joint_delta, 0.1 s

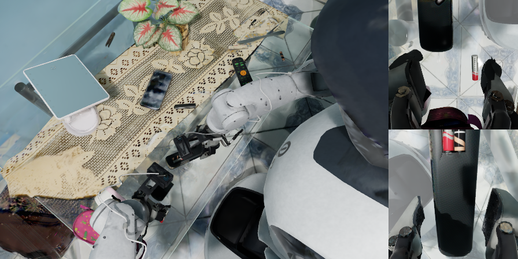R joints -58 -57 35 -110 -53 1 75, 338 -44 21, 21 33 -92, 84 -55 0, 66. L joints -7 -33 30 -106 35 -34 -26, 344 179 74, -1 -41 -91, -100 4 0, 60. Camera 182 228 947, 21 -32 -92, -85 -53 0

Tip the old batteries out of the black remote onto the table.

R500502492511499498486499 L500546507470517499496484
